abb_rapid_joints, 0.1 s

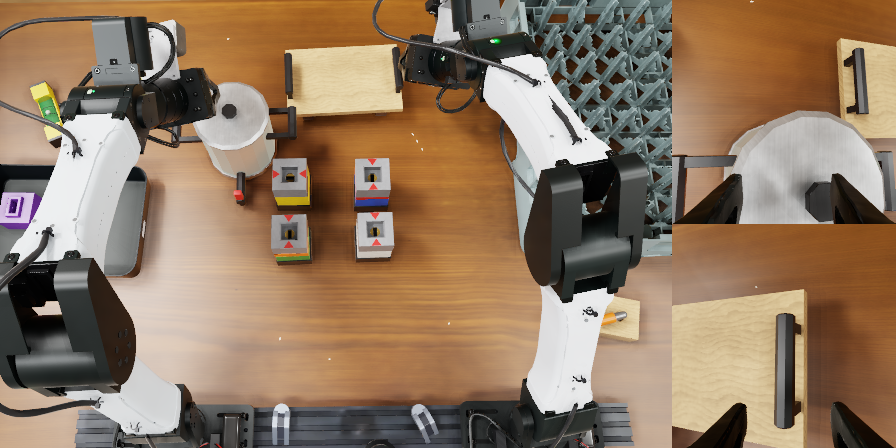R joints 10 128 105 -32 -14 17, 549 -103 113, 49 36 -79, 5 -92 -38, 43. L joints 3 103 82 -34 15 -9, 467 222 168, 56 -25 -79, 2 -95 31, 43. Camera 33 24 898, 30 0 -95, -1 -100 -1
T_ROB_R: MoveAbsJ [10.1,127.7,104.5,-31.6,-14.4,17.2], vmax, fine, tool0;
T_ROB_R: g_MoveTo 43.0;
T_ROB_L: MoveAbsJ [3.4,103.4,81.6,-33.5,14.6,-9.2], vmax, fine, tool0;
T_ROB_L: g_MoveTo 43.1;

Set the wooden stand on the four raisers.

T_ROB_R: g_MoveTo 43.5;
T_ROB_L: MoveAbsJ [-5.0,106.5,91.2,-37.3,5.0,-10.7], vmax, fine, tool0;
T_ROB_L: g_MoveTo 44.0;
